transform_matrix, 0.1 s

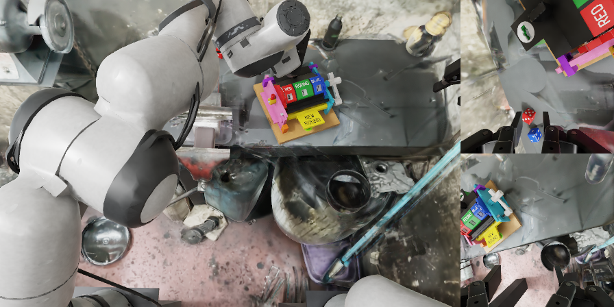R 488 -491 309, 15 30 -94, -27 -90 -33, 66. L 707 -73 168, 48 12 -87, -87 24 -44, 28. Camera 72 -2 922, 39 0 -92, 2 -100 1
right matrix: 0.951 -0.273 0.148 0.488 -0.306 -0.904 0.298 -0.491 0.052 -0.328 -0.943 0.309; gripper: 0.066
left matrix: -0.159 -0.865 0.475 0.707 -0.963 0.243 0.120 -0.073 -0.219 -0.439 -0.872 0.168; gripper: 0.028

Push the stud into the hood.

right matrix: 0.951 -0.273 0.147 0.488 -0.306 -0.904 0.297 -0.491 0.052 -0.327 -0.943 0.309; gripper: 0.067
left matrix: 0.056 -0.861 0.505 0.714 -0.995 -0.009 0.095 -0.042 -0.077 -0.508 -0.858 0.168
